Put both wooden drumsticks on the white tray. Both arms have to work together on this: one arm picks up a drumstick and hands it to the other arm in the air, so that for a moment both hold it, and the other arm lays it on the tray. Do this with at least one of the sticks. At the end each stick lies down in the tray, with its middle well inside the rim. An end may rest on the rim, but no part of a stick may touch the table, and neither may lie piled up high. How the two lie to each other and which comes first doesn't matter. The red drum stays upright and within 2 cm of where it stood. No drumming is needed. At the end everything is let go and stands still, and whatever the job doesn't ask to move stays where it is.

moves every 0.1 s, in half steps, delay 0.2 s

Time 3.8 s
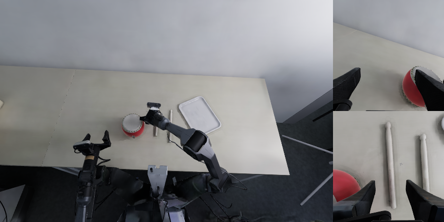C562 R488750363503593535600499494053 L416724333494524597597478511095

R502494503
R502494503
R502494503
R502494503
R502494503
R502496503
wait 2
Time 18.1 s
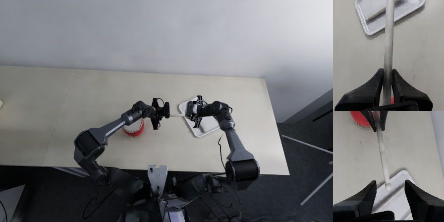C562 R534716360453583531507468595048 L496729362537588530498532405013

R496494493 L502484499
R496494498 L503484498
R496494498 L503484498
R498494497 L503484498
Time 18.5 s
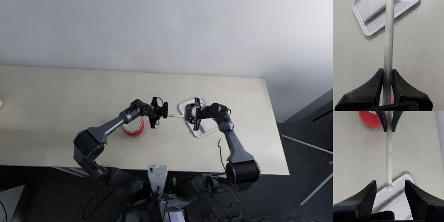C562 R532716358452583530503468595048 L495729362537588528494533406013

R499494498 L503484498
R499494498 L505484497
R498494497 L503486498
R496494498 L502490499
R496494498 L502492499
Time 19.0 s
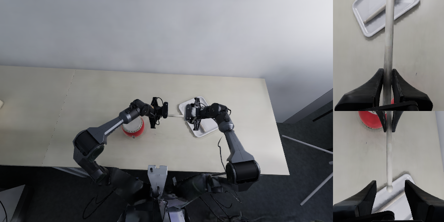C562 R532716358452583530502468595048 L495728362538588528494533406013

R499494498 L502494499
R499494498 L502494499
R499494498 L502494499
R496494498 L500494500
R498494497 L500494500
R498494497 L500494500
R499494498 L502494499
R498496497 L502494499
R498494497 L500494500
R498494497 L500496500
R488508503 L500496500
R477520508 L500496500
R468534513500500500491 L500496500
R468540516498500501491 L500496500
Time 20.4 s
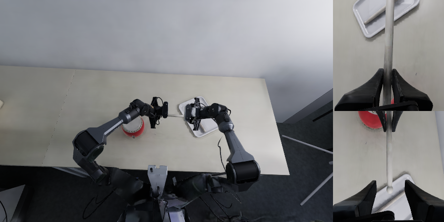C562 R531717359452582530502466594048 L495727362539588528494533406013

R471538514498502501494
R480526510
R484522508498500501495
R485518507498500501495
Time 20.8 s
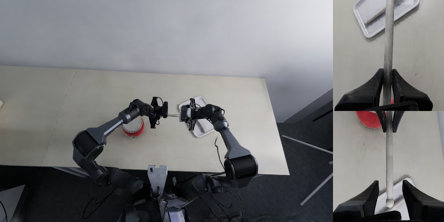C562 R527723361452582531502466594040 L495727362539588528495533406013

R484518505
R486518504
R489516505
R491516504
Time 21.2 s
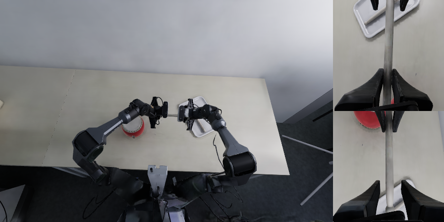C562 R525725362452582531502466594036 L495727362539588528495533406013

R491516504
R491514501
R493510500498500501464
R494504499498500501464
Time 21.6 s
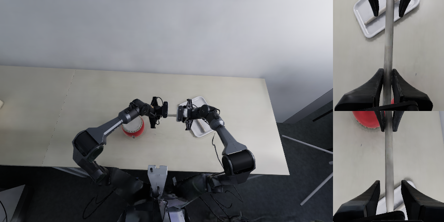C562 R524727363452582531503466594036 L495727362539588528495533406013

R497504499498500501478
R497502499498500501486
R497502499498500501486
R497502499498500501486
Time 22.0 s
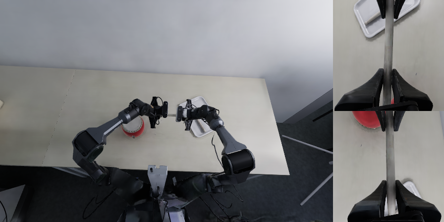C562 R524728363452582530503467594014 L495727362539588528495532406013

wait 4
L501500502500500500521
L501500502500500500521
L501500502500500500516
hold
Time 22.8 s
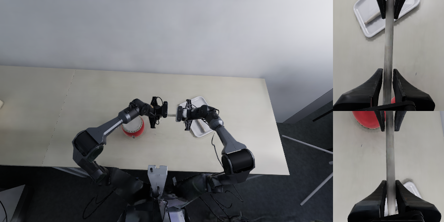C562 R523728363452582530503467594014 L495727362539588528495533406031

hold
hold
hold
R526500500 L495492496500500500517
R550500501 L490482492500500500517
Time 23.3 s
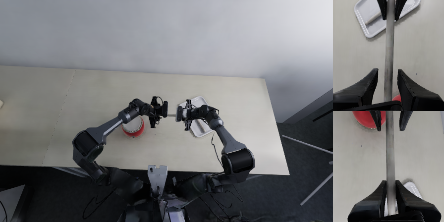C562 R523728363452582530503467594014 L495726362539588528495533406033

R590508504497510502490 L481466489500500500509
R619514507495520503490 L473454484
R629522512488540508490 L464450488
R627528516485552510490 L457450492
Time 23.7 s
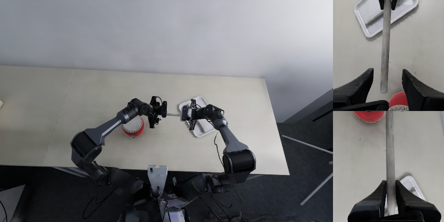C562 R535730364452582531508469595014 L493722360539588528495533406049

R612532518483562514490 L450460496
R600534519481568515490 L445466500
R588542522480570513490 L442480506
R583546525480572513490 L440490510
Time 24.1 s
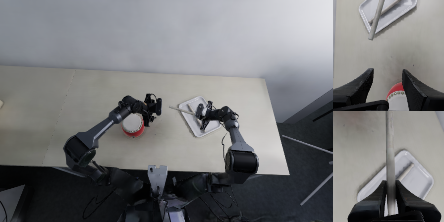C562 R553734366458583538537478590014 L486715360539587529495533406049

R576552525480572513490 L440506515
R573556522480572513490 L442516516
R560558516482564512490 L445522519
R551556512484558508490 L451524520
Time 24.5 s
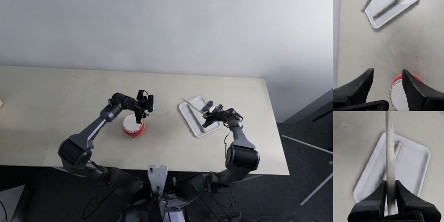C562 R565742370467584543570492571014 L477713363540587529495534406049

R536552508487544506490 L460522516
R527546504491536504490 L468522513
R517530501494522502490 L481518507
R510516501497512499490 L492514505
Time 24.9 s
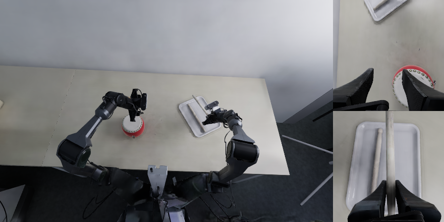C562 R570750371475587543587500550014 L470716366540587529495533406049

R506506501 L498510504
R504504500 L499510503
R506504498 L499510503
R506504498 L499510503
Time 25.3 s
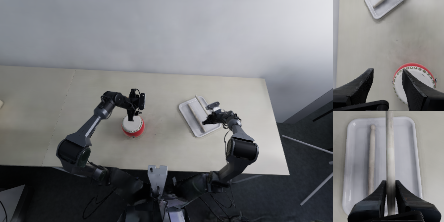C562 R571752371477587544589501545014 L469716367540587528495533406049

R506504498 L501510502
R504504500 L501510502
R503504498 L499510503
R503504498 L498510501
R503504498 L498510501
R503504498 L500510500
R503504498 L501510502
R503502498 L499508503
L499508503
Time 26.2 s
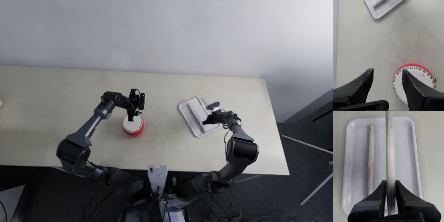C562 R572752371477587544589501545014 L469716367540587528495533406049

L499508503
R504520500 L499508503
R506536501 L499508503
R506548501 L499508503
R504546502 L501508502
R504538502 L501508502
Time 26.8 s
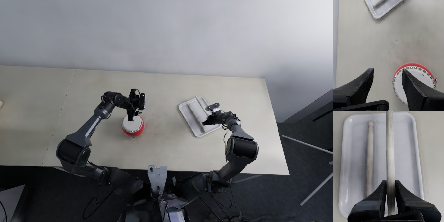C562 R572756371477588543589501545014 L469716367540587528495533406049

R504528502 L500508500
R504522502 L498508501
R504520502 L498508501
R504518500 L501508502
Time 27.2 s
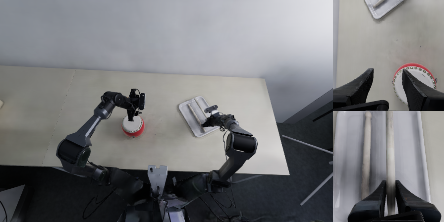C562 R572762371477587543589501545014 L469716367540587528495533406049

R504518500 L501506502
R504514500 L500506500
R504514500 L498508501
R504514500 L498508501
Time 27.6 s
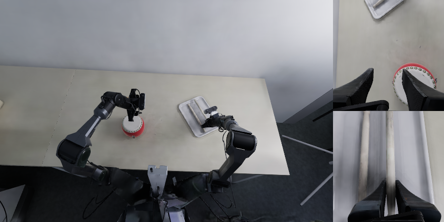C562 R572765371477587543589501545014 L469716367540587528495533406049

R504510500 L498506501
R504506500 L500506500
R504502500 L500506500
R504502500 L500506500
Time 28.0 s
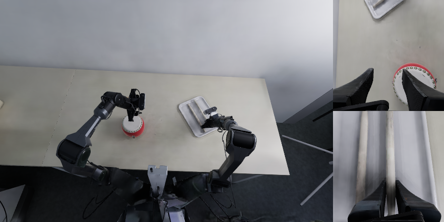C562 R572766371477587543589500545014 L469717367540587528495533406049

R503502498 L499506503
R504500500 L501506502
R504500500 L500506500
R504500500 L500506500
R504500500 L498504501
R504500500 L498504501
L498504501
L500504500
L501504502
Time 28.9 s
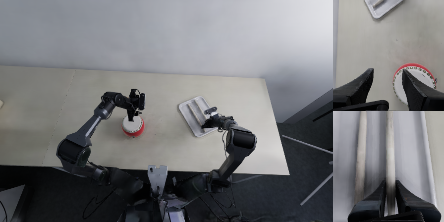C562 R572766371478587544589500545014 L469717367540587528495533406049

L501504502
L500504500
hold
R500500500500498500518 L500504500
R499500498500498500518 L498504501
R500500500500498500515 L499504503
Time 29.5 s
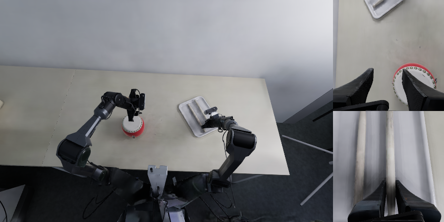C562 R572766371478587544589500545016 L469717367540587528495533406049

hold
hold
hold
hold
